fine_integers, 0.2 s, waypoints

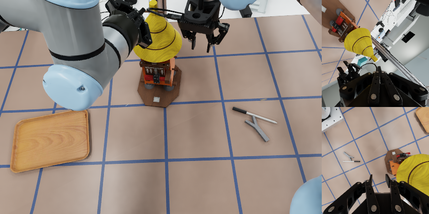R 604 -129 289, -6 -4 -100, 39 92 -7, 45. L 595 40 438, 90 -26 -36, 44 60 66, 0. Camera 166 -19 798, 42 4 -91, -3 -100 -5
60408,-12901,28950,-6214,-30223,860,4504,59470,3995,43756,10008,16739,3357,25

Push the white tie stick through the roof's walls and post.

59992,-13637,27904,-5053,-30325,1223,4475,61589,3027,44359,10555,16928,3811,27
